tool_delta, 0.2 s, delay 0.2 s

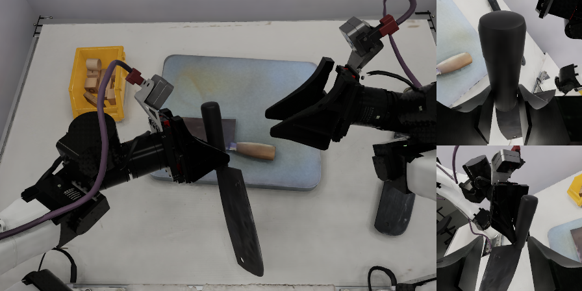R 78 439 251, -99 -15 8, -2 54 84, 56. L -17 517 236, 89 17 42, 43 -64 -64, 31. Camera 736, -2 90 43, 100 3 0

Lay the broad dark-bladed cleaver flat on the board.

R511485513506504501501 L529539497468503507469
